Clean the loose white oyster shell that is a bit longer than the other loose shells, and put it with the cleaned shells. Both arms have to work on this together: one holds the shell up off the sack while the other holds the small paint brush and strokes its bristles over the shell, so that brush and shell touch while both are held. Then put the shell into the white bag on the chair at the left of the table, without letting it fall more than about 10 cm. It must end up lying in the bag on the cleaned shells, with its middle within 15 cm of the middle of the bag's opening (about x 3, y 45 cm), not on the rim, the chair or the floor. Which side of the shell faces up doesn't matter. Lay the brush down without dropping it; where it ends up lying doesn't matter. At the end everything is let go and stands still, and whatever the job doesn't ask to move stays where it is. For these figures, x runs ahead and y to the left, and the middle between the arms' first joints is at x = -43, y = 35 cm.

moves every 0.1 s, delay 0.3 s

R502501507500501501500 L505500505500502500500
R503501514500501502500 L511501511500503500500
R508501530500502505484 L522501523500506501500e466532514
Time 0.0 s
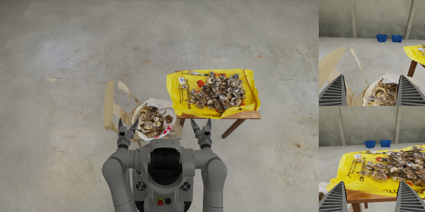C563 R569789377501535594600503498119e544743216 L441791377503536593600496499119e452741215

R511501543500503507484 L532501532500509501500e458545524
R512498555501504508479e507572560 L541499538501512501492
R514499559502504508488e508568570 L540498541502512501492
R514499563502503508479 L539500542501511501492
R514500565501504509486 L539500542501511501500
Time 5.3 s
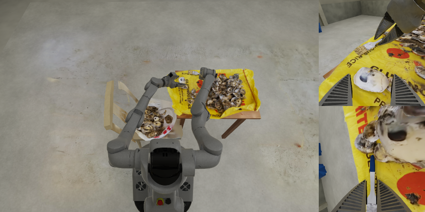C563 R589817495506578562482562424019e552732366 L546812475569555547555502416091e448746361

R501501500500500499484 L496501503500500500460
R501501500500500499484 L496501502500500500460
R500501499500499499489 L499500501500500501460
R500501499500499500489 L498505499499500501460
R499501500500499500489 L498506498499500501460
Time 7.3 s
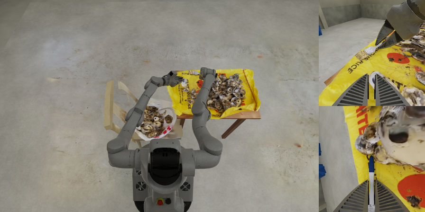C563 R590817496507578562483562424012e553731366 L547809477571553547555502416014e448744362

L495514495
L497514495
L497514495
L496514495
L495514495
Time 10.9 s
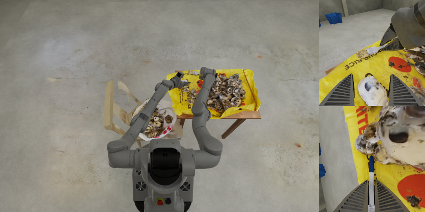C563 R590817496507578562483562424012e553731366 L553806473553561559575499434081e455752357

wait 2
L500500500499497501500
L499501500499494501500
L499503498498489502500
L498507496497486503500
L501507494497486503500
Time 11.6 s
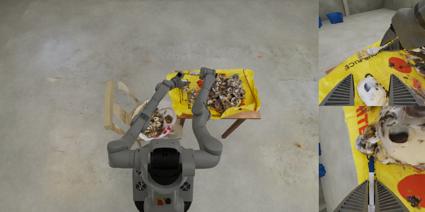C563 R590817496507578562483562424012e553731366 L553805473551561560576500436081e457752356

L501507494497487503500e520497495
L501507494498489503496e515494499
L499505496498490503500
L500503498498491502500
L503501497499492501500
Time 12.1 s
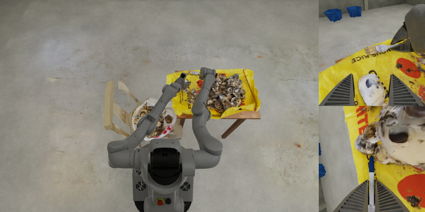C563 R590817496507578562483562424012e553731366 L552807472533565568589501455081e467752353

L501501499499492501500
L498502500499492502500
L497503502500494502500
L498505503500496501500
L499509503
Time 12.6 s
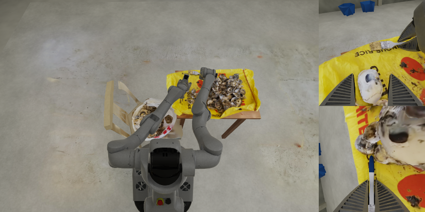C563 R590817496507578562483562424012e553731366 L552809470520568570595503470077e472748354

L498509503
L500508502500500500495
L500508501500501500495e496493505
L500505501e495493506
L492502505
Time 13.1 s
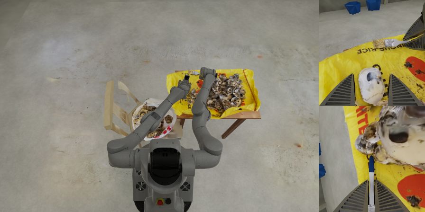C563 R590817496507578562483562424012e553731366 L551813471516569571597504474076e474743356

L496500503
L498501501
hold
hold
hold
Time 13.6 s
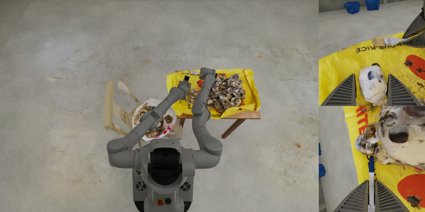C563 R590817496507578562483562424012e553731366 L551814472516569571596504474072e473741358

hold
L502501500
L504501499
L505499499
L503499500
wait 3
L501499500500500500474
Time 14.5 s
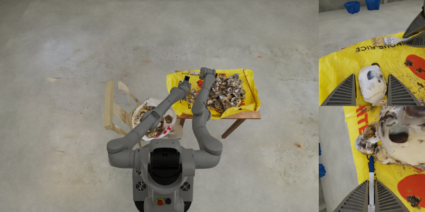C563 R590817496507578562483562424012e553731366 L552815471516569571596504474072e473740358

L500499500500500500474
L500500500500500500489
L500500500500500500489
L499501500500500500489
hold
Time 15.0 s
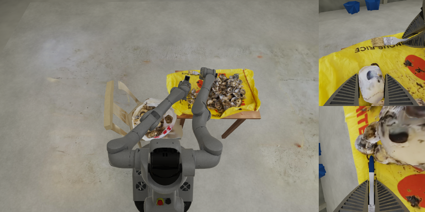C563 R590817496507578562483562424012e553731366 L552814472516569571596504474058e474739358

hold
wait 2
R500492499 L500497500
R499483498 L500493500
R498464498501499498490 L499486502502502502490
R496451498501497497490 L499481504504503504490
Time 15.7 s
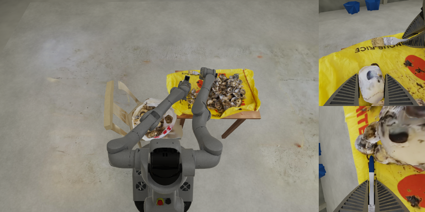C563 R590816495507578562483562423012e552731366 L552814471517569571596504474058e473740358

R495445499502491492490 L499482510508507508490e493493506
R495443501503486488490 L498483515511511512490e492490508
R495450501503482485490 L495482521513512513490
R491455502504480485490 L496481521514513514490
R492466503504480483490 L498483519514513514490
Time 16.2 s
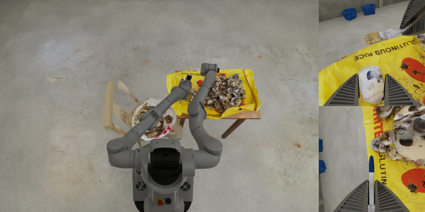C563 R589799493507578562494563422012e546731365 L553808473517564574593514466058e472739359

R493477504503481483490 L497481520515513513490
R494486506502482484490 L498481520514513513490
R495487508502483484490 L497483519514512513490e489490507
R495492507501488488490e504496502 L498484515511508509490
R497496505501492492490e501494502 L498487512507505505490
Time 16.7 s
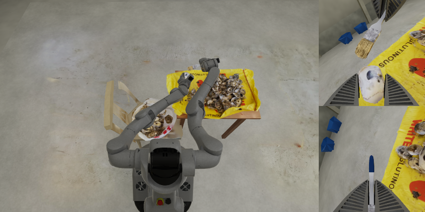C563 R584780495505572569541561432012e544728365 L554801482524549584573548452058e467737362

R495494505501496497490 L500492506503503502490
R496495503 L499495504
R499496502 L500496502
R501497501 L501496502
R501498501 L500497502
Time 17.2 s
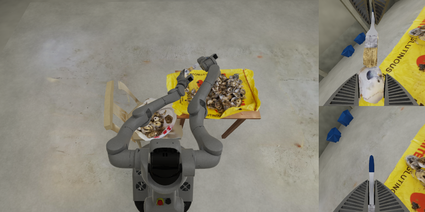C563 R582779497505571570557556439012e545728366 L553797486527543586564559451058e465734363

R501498501 L501497501
R501498501 L500498501
R500498501
hold
hold
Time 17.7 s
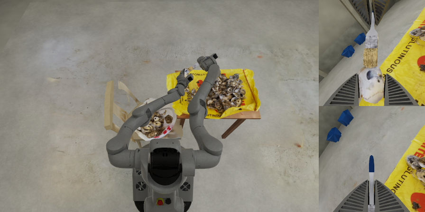C563 R582778498505571570557556439012e545727366 L553797486527542586564559451058e465734363

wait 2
R499505503500500500505
R497511506
R496513505
R497511503
R495509497
R492507492
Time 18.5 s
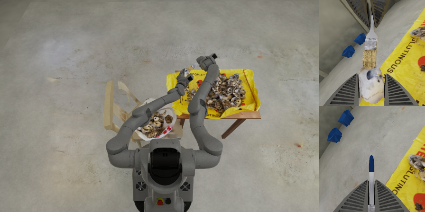C563 R581780499505571571556556440012e545728366 L553796486527542587564559451058e465734364

R483508484
R476510480
R476510482
R480508486
R491504497
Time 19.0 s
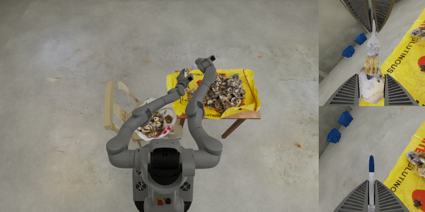C563 R577783495506571570556556439012e541731364 L553796486527542587564559451058e464734364

R500502506
R511498515
R519495519
R520495517
R517495513
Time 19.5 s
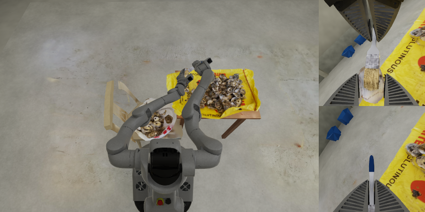C563 R574785494505571570557556439012e538734362 L553796486527542587564559451058e464734364

R505499502
R496502494
R484507485
R476511479
R476510482
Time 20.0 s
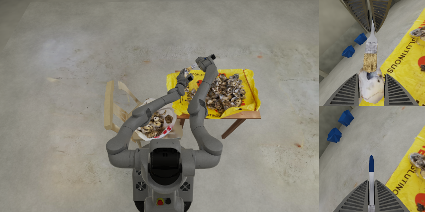C563 R580782500506570571556556439012e544729365 L553796486527542587564559451058e464734364

R480509486
R492504497
R500501505
R511497514
R519495520
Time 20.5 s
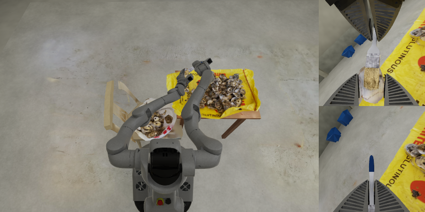C563 R574785493506571570556556439012e537734361 L553796486527542587564559451058e464734364

R520495517
R517496513
R505499503
R496502494
R485507484
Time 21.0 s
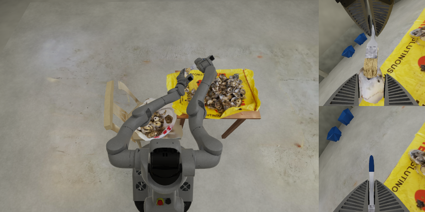C563 R579784500505571570557556440012e543730364 L553796486527542587564559451058e464734364

R476511479
R476510482
R479508486
R492505497
R500502505
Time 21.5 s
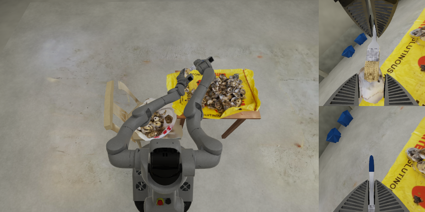C563 R576784495506571570556556439012e540733363 L553796486527542587564559451058e464734364

R511498515
R519495520
R520495517
R517495513
R513494507
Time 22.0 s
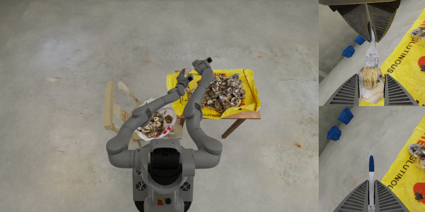C563 R576786498505571570557556440012e541732363 L553796486527542587564559451058e464734364

R511491502
R510490499
R508490498
R505494498
R501498499
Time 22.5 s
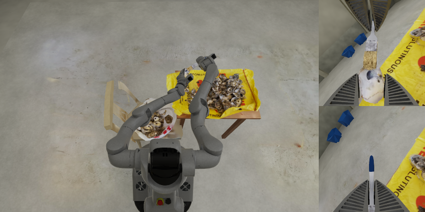C563 R582782502505571570556556439012e547727366 L553796486527542587564559451058e464734364

R498501499
hold
R498501499
R498501499
hold
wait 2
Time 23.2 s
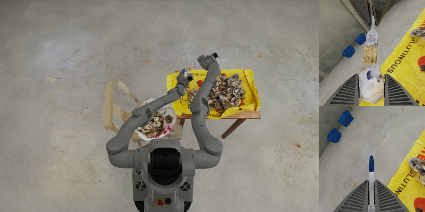C563 R584780501506571570557556439012e548725367 L553796486527542587564559451058e464734364

L497500496
L494501493500499499490
R501504499500502501500 L483506486499498496490
R501507498500504502500 L476509479497498494490
R502513497500509506500 L466512472496497493490
R502519496500513508500 L461513467496496492490
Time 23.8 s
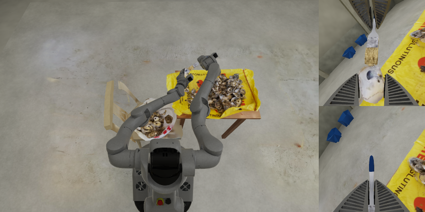C563 R583780501505571570556556439012e548725367 L552794484528540587565559452058e460737363

R502522495499515509500 L456516461496496491490
R501523494499515510500 L453517457496496491490
R502522495499516510500 L449518453496496490490
R502523495499516510500 L448518450495496489490e445537449
R501523494499515510500 L447519449495496488490e447533442
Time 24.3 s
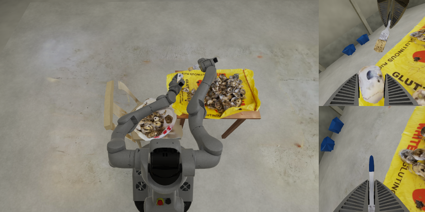C563 R585788499510573568537561430012e544728365 L536795470529539587575546454058e437752356

R500523494499515510500 L449521447495496489490
R500523494499515509500 L451524447494496489490
R500521495500514509500 L451525448493495490490
R501518497500513508500 L454535450490493492490
R501517498500511507500 L458543453487491494490e481508449
